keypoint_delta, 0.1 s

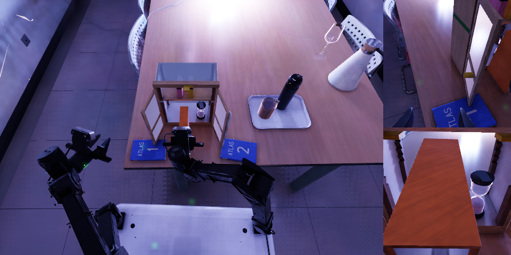R -50 813 462, 2 18 98, 100 1 -2, 36. L -336 669 350, 32 35 88, 94 1 -35, 38. Camera 962, -2 86 51, 100 2 0

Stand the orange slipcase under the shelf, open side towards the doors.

R500501506536500499464500501 L500500500504500499495500502
